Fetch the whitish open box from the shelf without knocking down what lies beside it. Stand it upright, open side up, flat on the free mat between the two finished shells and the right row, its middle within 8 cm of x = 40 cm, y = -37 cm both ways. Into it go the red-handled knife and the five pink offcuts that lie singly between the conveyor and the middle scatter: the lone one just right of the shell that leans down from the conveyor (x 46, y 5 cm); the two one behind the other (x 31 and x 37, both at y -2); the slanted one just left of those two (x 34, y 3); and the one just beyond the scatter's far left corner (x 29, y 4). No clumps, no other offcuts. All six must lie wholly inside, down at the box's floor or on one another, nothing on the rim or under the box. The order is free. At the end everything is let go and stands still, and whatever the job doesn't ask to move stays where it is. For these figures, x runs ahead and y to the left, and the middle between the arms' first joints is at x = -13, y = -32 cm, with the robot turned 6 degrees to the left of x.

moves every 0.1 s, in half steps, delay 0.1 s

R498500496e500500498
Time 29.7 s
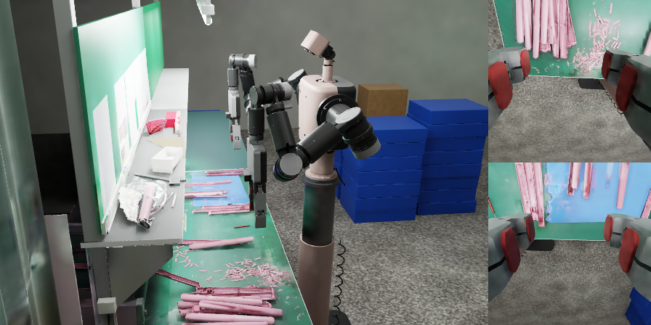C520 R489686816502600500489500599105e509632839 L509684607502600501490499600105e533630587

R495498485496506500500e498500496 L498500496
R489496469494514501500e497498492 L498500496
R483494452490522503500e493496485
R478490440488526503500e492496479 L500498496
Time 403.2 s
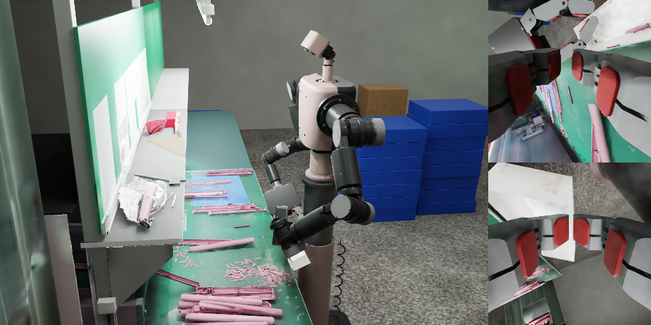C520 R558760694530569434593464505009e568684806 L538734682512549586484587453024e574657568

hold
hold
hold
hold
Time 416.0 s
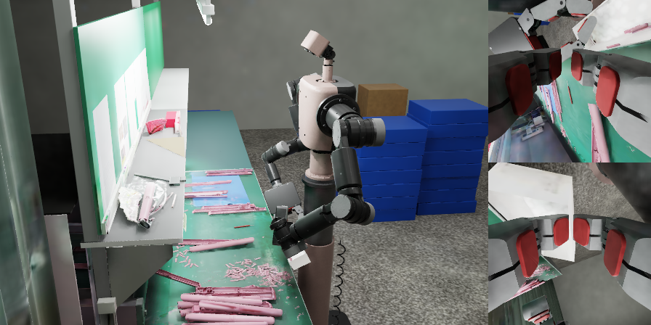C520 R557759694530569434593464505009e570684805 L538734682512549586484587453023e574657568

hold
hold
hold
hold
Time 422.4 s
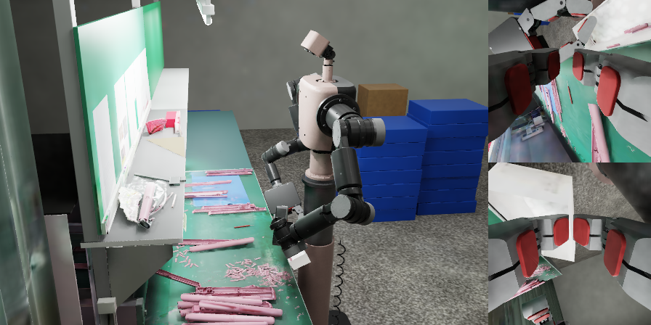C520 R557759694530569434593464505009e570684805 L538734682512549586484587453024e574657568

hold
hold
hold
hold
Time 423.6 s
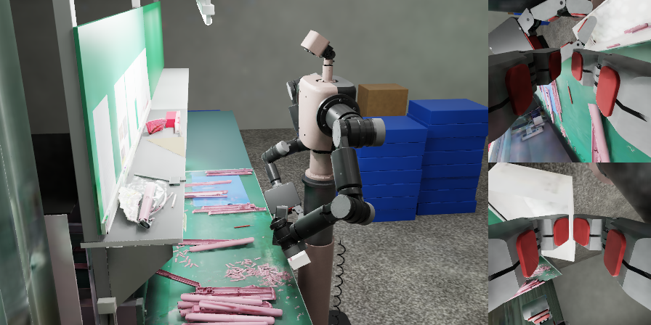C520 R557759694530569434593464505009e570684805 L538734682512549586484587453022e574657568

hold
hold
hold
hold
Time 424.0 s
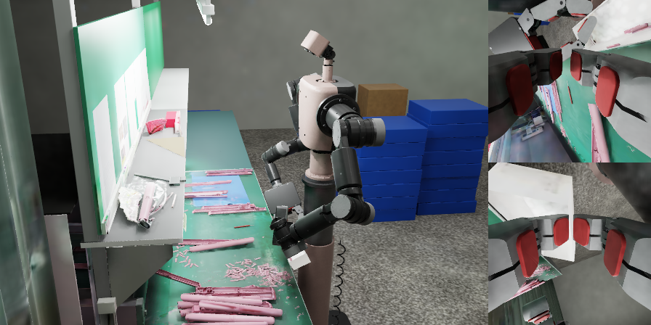C520 R557759694530569434593464505009e570684805 L538734682512549586484587453020e574657568

hold
hold
hold
hold
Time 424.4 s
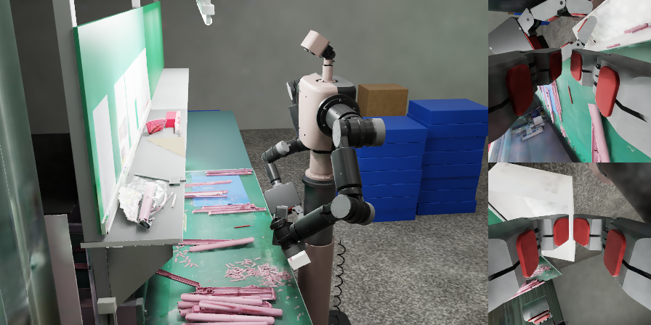C520 R557759694530569434593464505009e570684805 L538734682512549586484587453021e574657568

hold
hold
hold
hold
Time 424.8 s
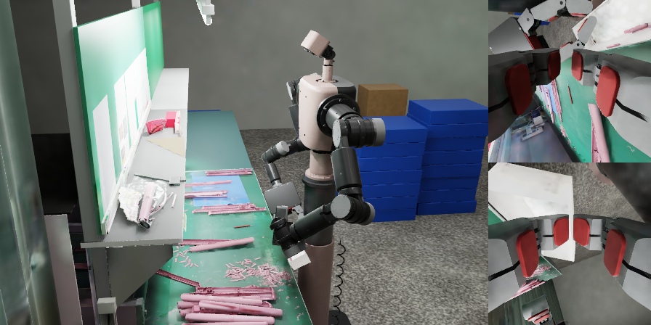C520 R557759694530569434593464505009e570684805 L538734682512549586484587453022e574657568

hold
hold
hold
hold
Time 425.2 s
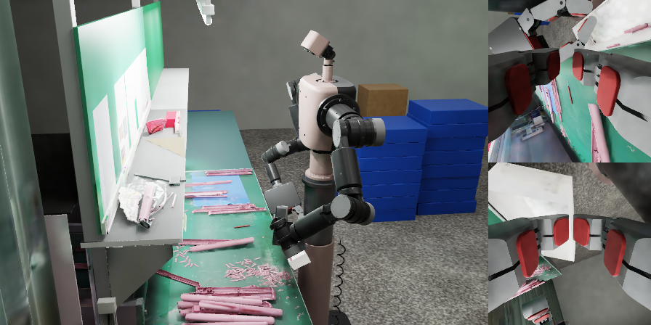C520 R557759694530569434593464505009e570684805 L538734682512549586484587453023e574657568

hold
hold
hold
hold
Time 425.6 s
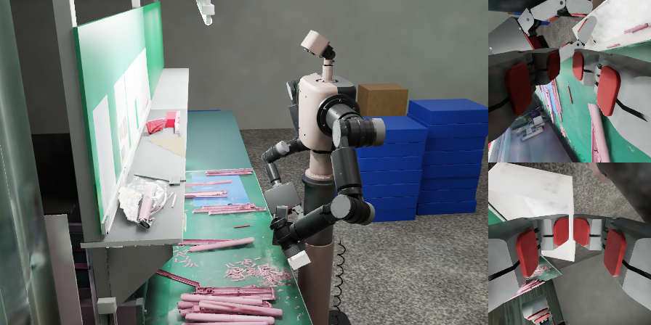C520 R557759694530569434593464505009e570684805 L538734682512549586484587453024e574657568

hold
hold
hold
hold
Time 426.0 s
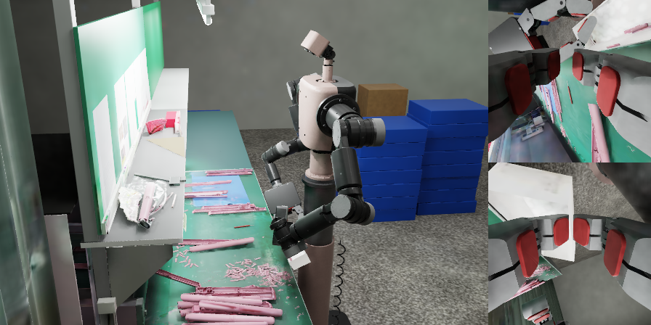C520 R557759694530569434593464505009e570684805 L538734682512549586484587453024e574657568

hold
hold
hold
hold
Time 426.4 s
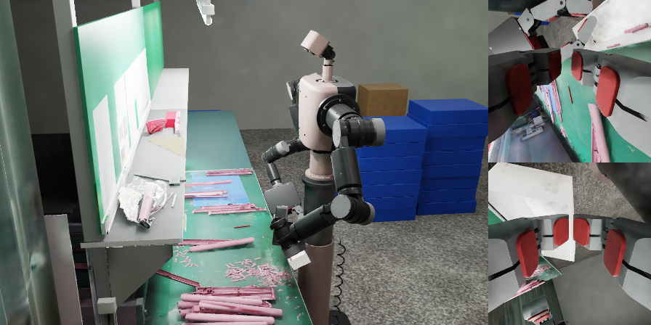C520 R557759694530569434593464505009e570684805 L538734682512549586484587453023e574657568

hold
hold
hold
hold
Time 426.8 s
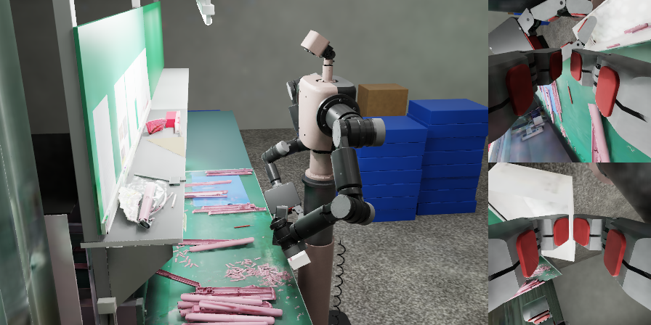C520 R557759694530569434593464505009e570684805 L538734682512549586484587453022e574657568

hold
hold
hold
hold
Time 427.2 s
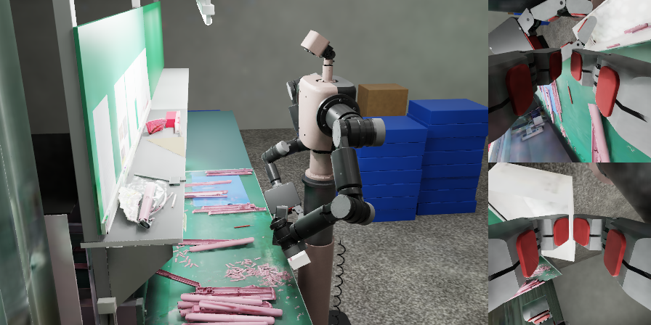C520 R557759694530569434593464505009e570684805 L538734682512549586484587453021e574657568

hold
hold
hold
hold
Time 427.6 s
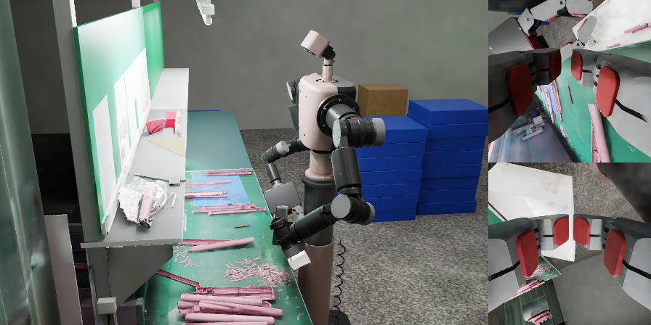C520 R557759694530569434593464505009e570684805 L538734682512549586484587453022e574657568

hold
hold
hold
hold
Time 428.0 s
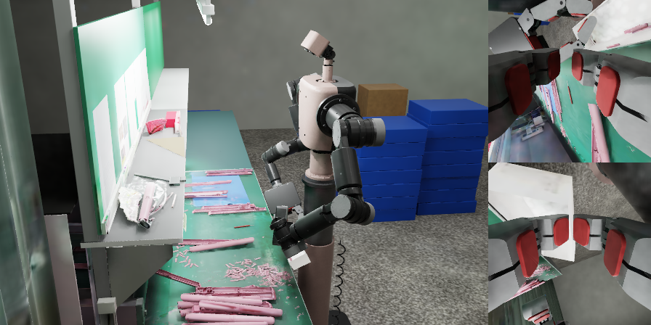C520 R557759694530569434593464505009e570684805 L538734682512549586484587453022e574657568

hold
hold
hold
hold
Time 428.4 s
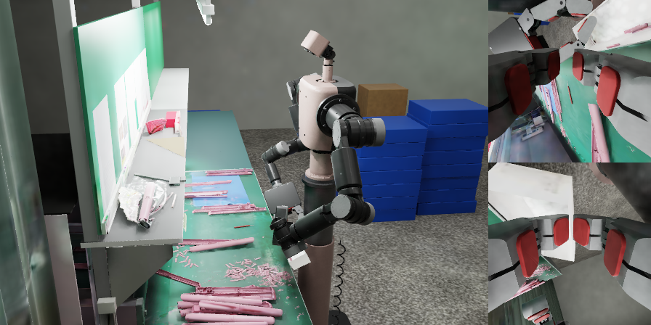C520 R557759694530569434593464505009e570684805 L538734682512549586484587453023e574657568

hold
hold
hold
hold
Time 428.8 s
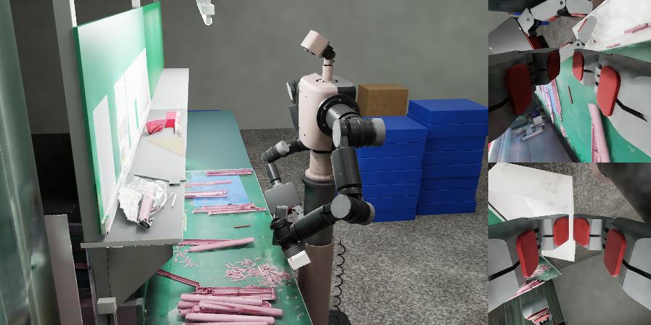C520 R557759694530569434593464505009e570684805 L538734682512549586484587453024e574657568

hold
hold
hold
hold
